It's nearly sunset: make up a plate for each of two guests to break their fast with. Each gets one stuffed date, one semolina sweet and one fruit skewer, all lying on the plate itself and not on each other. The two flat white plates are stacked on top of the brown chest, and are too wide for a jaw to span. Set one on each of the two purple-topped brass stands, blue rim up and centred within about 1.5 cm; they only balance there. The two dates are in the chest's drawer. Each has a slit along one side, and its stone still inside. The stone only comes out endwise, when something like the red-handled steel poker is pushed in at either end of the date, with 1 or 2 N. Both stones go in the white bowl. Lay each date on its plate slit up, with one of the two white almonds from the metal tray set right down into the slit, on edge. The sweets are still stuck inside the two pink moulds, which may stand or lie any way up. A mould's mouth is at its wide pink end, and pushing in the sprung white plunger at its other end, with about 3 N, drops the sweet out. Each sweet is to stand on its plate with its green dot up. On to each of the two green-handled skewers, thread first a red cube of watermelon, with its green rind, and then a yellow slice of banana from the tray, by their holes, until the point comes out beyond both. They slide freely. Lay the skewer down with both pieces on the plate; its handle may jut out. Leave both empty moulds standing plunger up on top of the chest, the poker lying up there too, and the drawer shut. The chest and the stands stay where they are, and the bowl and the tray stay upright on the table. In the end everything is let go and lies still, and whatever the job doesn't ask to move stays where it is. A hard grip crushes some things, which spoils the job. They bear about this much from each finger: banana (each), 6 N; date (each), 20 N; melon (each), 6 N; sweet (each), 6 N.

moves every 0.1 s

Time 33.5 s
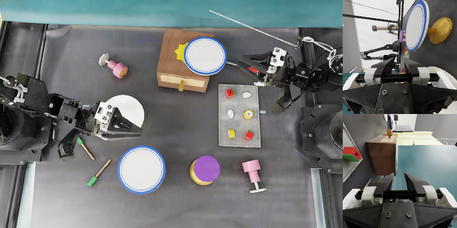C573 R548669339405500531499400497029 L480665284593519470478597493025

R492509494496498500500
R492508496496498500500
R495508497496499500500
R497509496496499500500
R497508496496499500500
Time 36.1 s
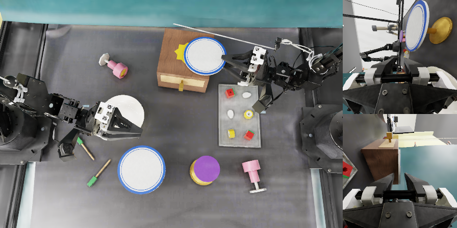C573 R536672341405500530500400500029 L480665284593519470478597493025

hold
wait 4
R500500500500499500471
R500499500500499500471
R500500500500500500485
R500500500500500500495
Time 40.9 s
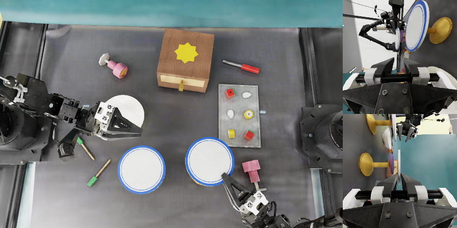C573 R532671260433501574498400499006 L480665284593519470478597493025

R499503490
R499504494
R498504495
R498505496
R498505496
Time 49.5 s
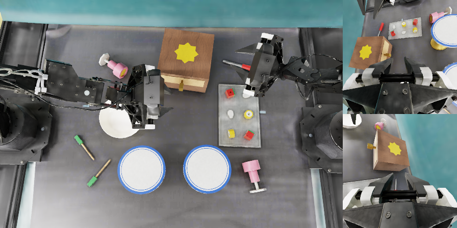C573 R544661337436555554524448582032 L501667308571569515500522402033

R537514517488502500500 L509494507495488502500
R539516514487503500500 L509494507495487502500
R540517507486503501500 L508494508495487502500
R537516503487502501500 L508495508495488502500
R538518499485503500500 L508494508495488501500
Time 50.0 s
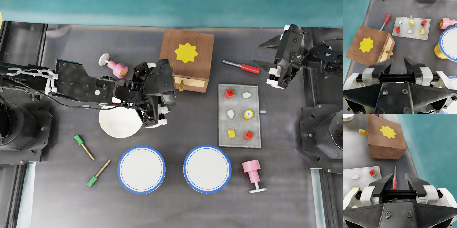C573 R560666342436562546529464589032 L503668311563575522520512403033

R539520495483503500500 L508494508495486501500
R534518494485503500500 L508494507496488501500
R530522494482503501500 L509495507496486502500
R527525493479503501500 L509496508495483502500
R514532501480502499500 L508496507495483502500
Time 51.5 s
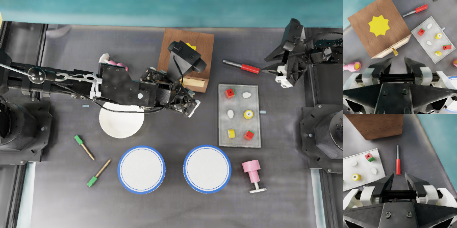C573 R572687344441577523536499593032 L507673318531586540579499439033

R497500500 L505495506499479500500
R498500500 L504495505500479500500
R498500499 L503495505500479500500
L502495504501480500500
L501494504501479500500
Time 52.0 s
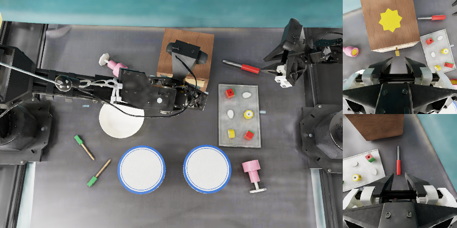C573 R571687344440577523535500594032 L507675319515588546595499469033

L501493503502479499500
L501492502502487499500
L502491502502495499500
L502490503
L503490504
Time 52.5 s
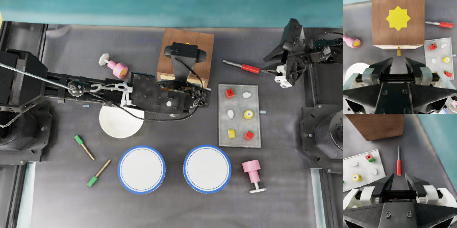C573 R571687344440577523535500594032 L507675319508588548599500484033

L503490503
L503490503
L502492502
L501494501
L501495501
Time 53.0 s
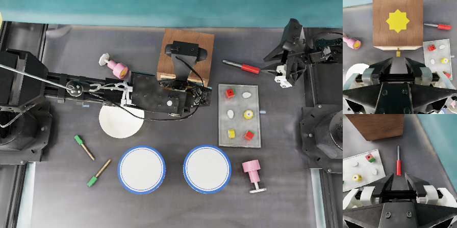C573 R571687344440577523535500594032 L507674319508587549599500484033

L500496501
L500496500
L500497500
L500497500
L500497500
L500497499
L500498499
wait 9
L500508504500501501500
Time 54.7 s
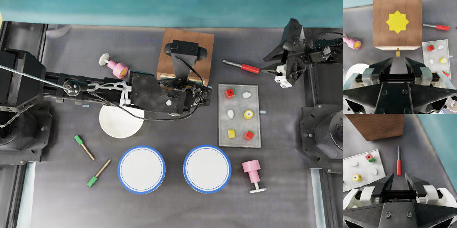C573 R571687344440577523535500594032 L507673319509587549599499484033

L499515506
L498519508
L497520510
L497518510500499503500
L497518510500499504500
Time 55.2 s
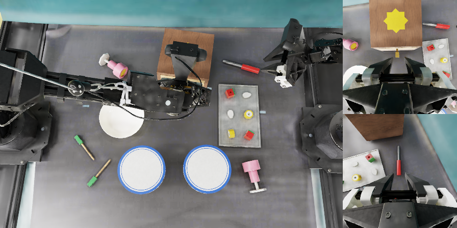C573 R571687344440577523535500594032 L508676320511587548598498482033

L497519510500499503500
L497519510500499503500
L497519511500499503500
L496520511501499503500
L496519510501499503500
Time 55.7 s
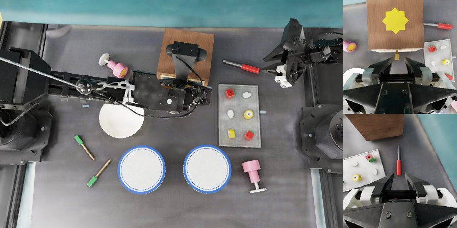C573 R571687344440577523535500594032 L508679322511587548598498481033

L496516509500499503500
L496513506500498503500
L496513506500498503500
L496512505500499503500
L496512505500499503500
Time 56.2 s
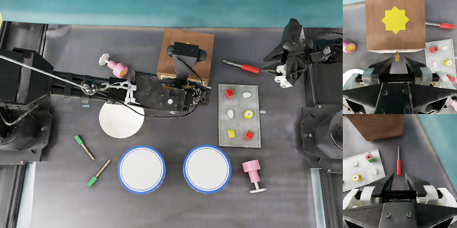C573 R571687344440577523535500594032 L508681323510587548598499481033

L497508505
L498505504
L498503501
L499502500
hold
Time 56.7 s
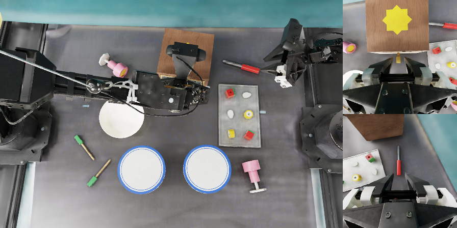C573 R571687344440577523535500594032 L507682324508587549598500482033

hold
hold
hold
L500499500500500500466
L500500500500500500466
L500499500500500500481
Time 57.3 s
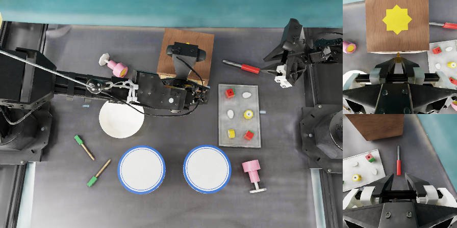C573 R571687344440577523535500594032 L507682324508587549598500482011

L500499500500500500489
L500499500500500500489
L500500500500500500489
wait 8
L498500487
L496500474
L493499463
L493499455
L493499457
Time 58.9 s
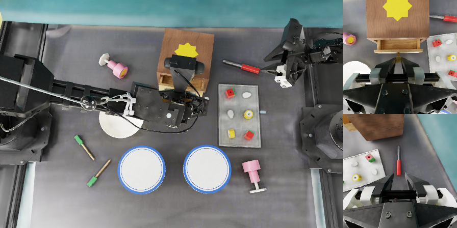C573 R571687344440577523535500594032 L506682314508587549599500483011

L494499463
L495499467
L496499477
L496499480
L497499481
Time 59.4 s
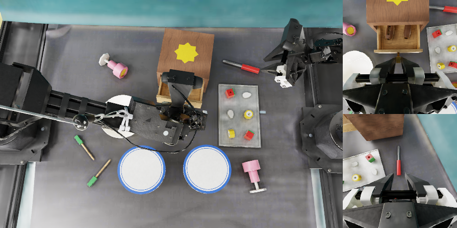C573 R571687344440577523535500594032 L504682306508587549599501484011

L497499479
L497499481
L497499481
L496500483
L497499483
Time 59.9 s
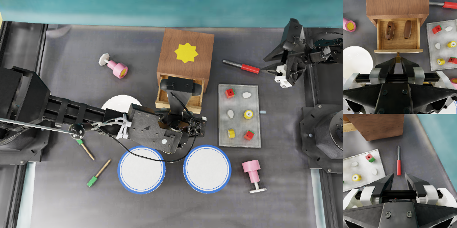C573 R571687344440577523535500594032 L504682302508587549599501484011

L497499483
L497499487
L498499489
L499499490
L498499491
L498499491
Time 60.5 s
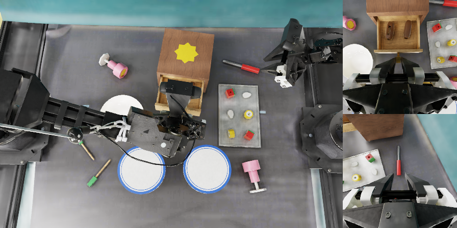C573 R571687344440577523535500594032 L503682301508587549599501483011

L498499491
L499499493
L499499495
L499499498
hold
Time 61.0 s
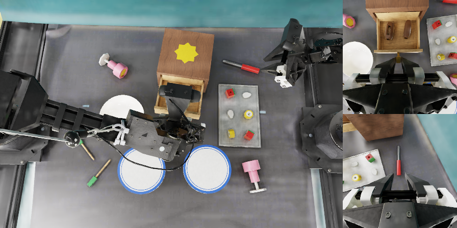C573 R571687344440577523535500594032 L503682298508587549598500483011

hold
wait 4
L501500501500500500519
L501500501500500500519
L500499501500500500515
L501499502
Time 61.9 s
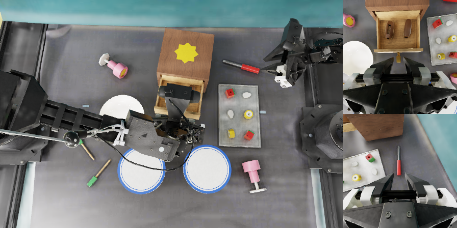C573 R571687344440577523535500594032 L503682298508587548598501482029

L501499502
L501499502
L501499503
L501499502
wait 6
L501489499
L501478498
L508469502497501499500
L514464506493503499500
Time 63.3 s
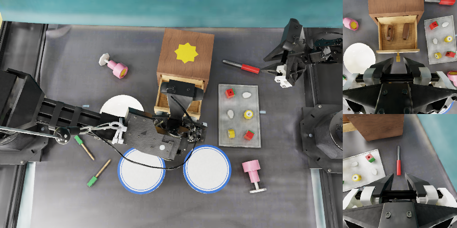C573 R571687344440577523535500594032 L504676298508588547598502480029

L519471518489504501505
L522478529486504502505
L520483535484504502500
L516490532485503502500
L510496521489502502500
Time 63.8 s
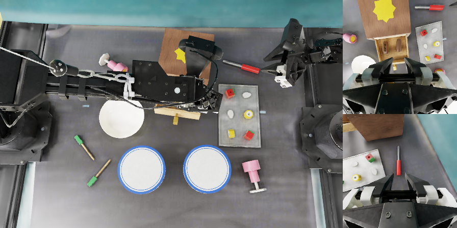C573 R571687344440577523535500594032 L511666310508596528596501472034

L507500516490502502500
L505502513491503502500
L505503514492503502500
L504503514493502501500
L503507509495501501500
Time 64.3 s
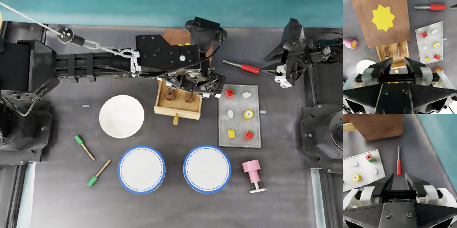C573 R571687344440577523535500594032 L513665317506598517595500468034

L503510503
L503513498
L503513498
L501515498
L500516498
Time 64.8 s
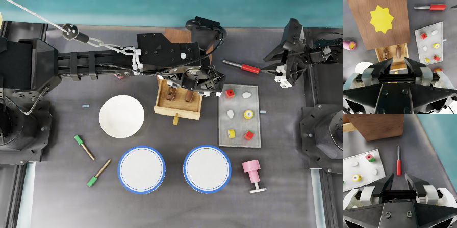C573 R571687344440577523535500594032 L513667318507598516595499467034

L501512499
L500510499
L500508499
L500508499
L500508499
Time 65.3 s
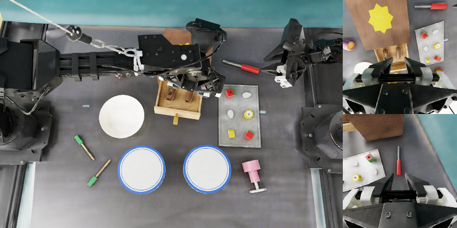C573 R571687344440577523535500594032 L514669317506599516594499467034

L500506499
L500504499
L500502500
hold
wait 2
R494507501 L500511501
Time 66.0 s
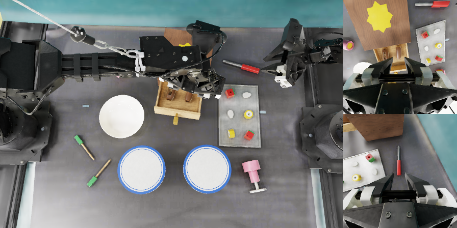C573 R571687344440576523535500594032 L514670317506599515594500467034

R489513503 L501520501
R488516503 L501523502
R489513504 L501520501
R493508504 L500512501
R494506504 L500509501
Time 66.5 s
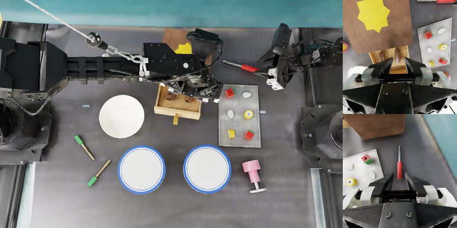C573 R567693344440577522535500594032 L514678317506599515594500467034

R494506504 L500508502
R494506504 L500510502
R495506503 L500509501
R495505503 L501508501
R495505503 L501508501
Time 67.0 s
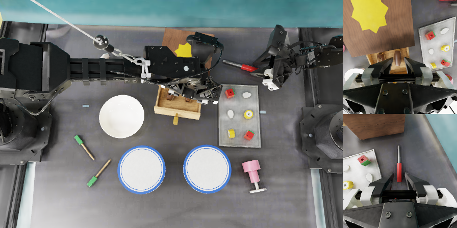C573 R566696345440577522535500594032 L514682317506599515594500467034

R495505502 L500506501
R496502502 L499504501
R498500501 L499502501
R499499501
R499499501
R499499501
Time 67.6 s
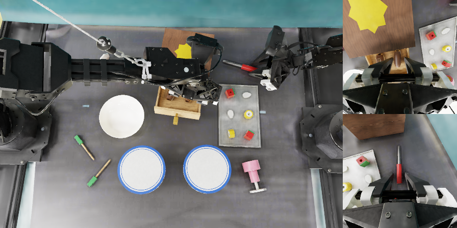C573 R565697345440577523535500593032 L514683318506599515594500467034

hold
hold
R499499501500500500468 L500500501501500500481
R500499500500500500468 L500500501501500500481
R500500499500500500483 L499501500500500501489
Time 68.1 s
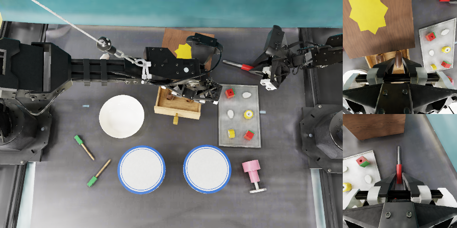C573 R565696346440577523535500594014 L514683318506599516595499467019

R500500499500500500486
R501500500500500500486
R500500500500500500486
L500500499500500500506
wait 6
R500495500 L500489499
R499490500 L501479499
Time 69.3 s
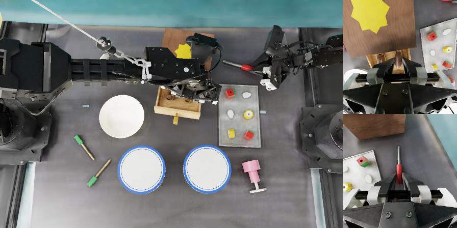C573 R565696345440577522535501594014 L513683318504599516595501468019

R499479499500499501490 L504461502499506497500
R498470501 L508445505498511493500
R499461504506499503490 L510447508497513489500
R500457506511499504490 L509456512498513488500
R500456506512500504490 L508467512498513488500
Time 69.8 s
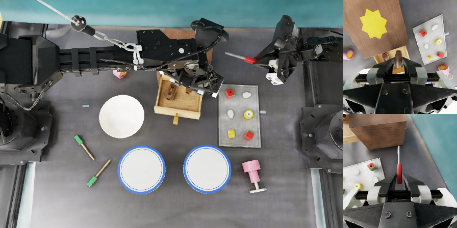C573 R564682345437573526535496594015 L515671320511599510588495453019

R500457504512501505490 L506475510498513488500
R498458501513499506490 L504480507498513489500
R497459499513499506490 L504480506499513489500
R489466490507495505490 L502482505499513489500
R480472483502491503490 L501483504498513489500
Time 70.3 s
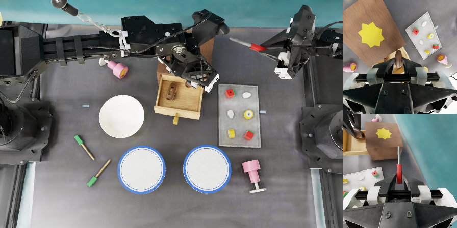C573 R562665344430563535533485593015 L515668322523597503575484436019

R475475480501488502490 L500485503498513489500
R472477479500487500490 L499486504498513489500
R471481477497486498490 L497487502499514489500
R473484478497487497490 L498487501499512489500
R474489476496487494490 L496486499498513488500
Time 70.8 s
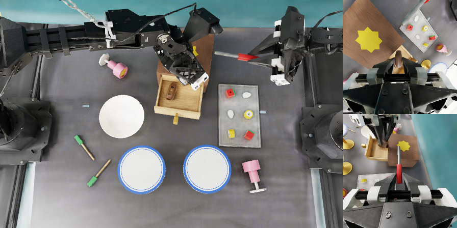C573 R550657333426565517513489599015 L513668322533594493557474422019

R473491475495487492490 L494487498498514488500
R478493480497490493490 L495487500498511490500
R479495478497490491490 L492488497498512489500
R477497475497490487490 L488490494498515488500
R481496481498492490490 L492489496499511490500
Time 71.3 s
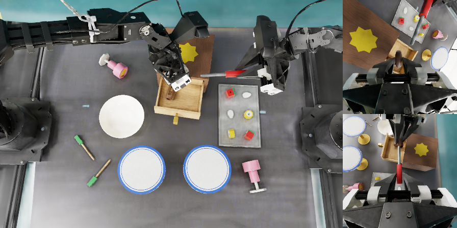C573 R542656322435576500497497600015 L508668320540590482537466413019

R481498481501493489490 L490491495498511489500
R480498481502494486490 L485493491498515488500
R476498475504494483490 L480495489497517487500
R475497475507495482490 L477495488496517487500
R474495480511498484490 L474497485496517487500
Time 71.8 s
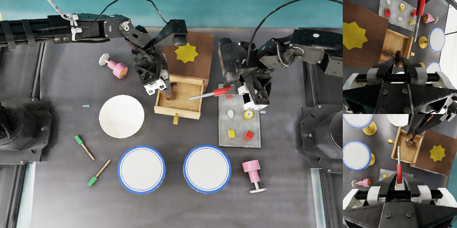C573 R534657310459591497488498599015 L498669315545582465506459409019

R472492483514501487490 L471499483496517488500
R469490483517503491490 L471501482496516488500
R467488484518504494490 L469504481496516488500
R475489490514502497490 L480502487497510491500
R474489490514503500490 L481505488497509492500
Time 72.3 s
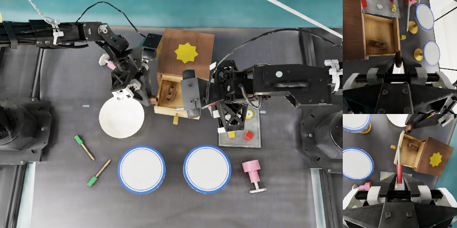C573 R523655302474595518491479597015 L485673308546574450477455413019

R470488489515506502490 L477510486498511492500
R472488487514505503490 L479509488498510493500
R470497484512503502490 L479513488497509493500
R467505486512503502490 L478518486497509491500
R470507489511503501490 L481518488497508493500
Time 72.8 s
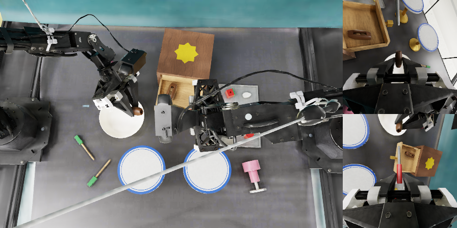C573 R512657296478590537498461592015 L474680302543568441457457420019

R474511493507501500490 L490516493497503496500
R478514499504500499490 L497513497
R481514503 L500512499
R483511504501500500490 L501510500
R484508503 L501509501
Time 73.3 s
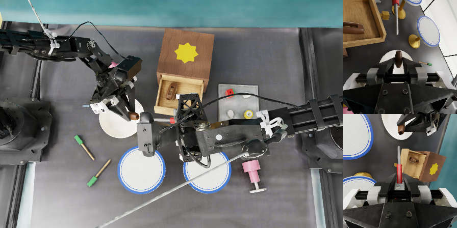C573 R506666294483590541495458590015 L472684301543566438455457422019

R486504504501500501490 L501507500
R487500506 L501505501
R487497507501501503490 L501503501
R487496508501501503490 L501502501
R487496508501500503490 L501502501
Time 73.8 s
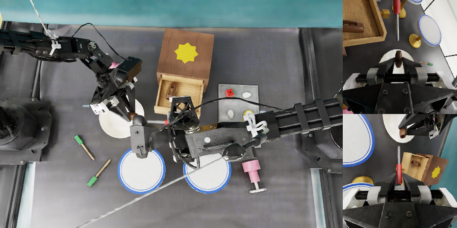C573 R503669294484590541494457590015 L472685301543566438455457422019

R487496508501500503490 L501502501
R489495508500501503490 L501502501
R491494507500500503490
R492492506500500504490
R493492506501500504490
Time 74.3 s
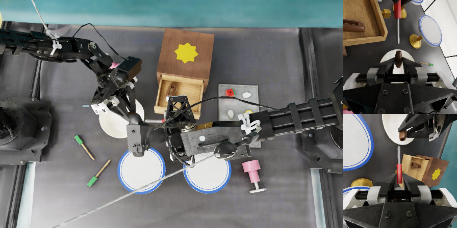C573 R501670295484590541494458590015 L472686301544565438455456422019

R494492505501501504490
R494492505501501503490
R494492505500501503490
R495493504
R497496504
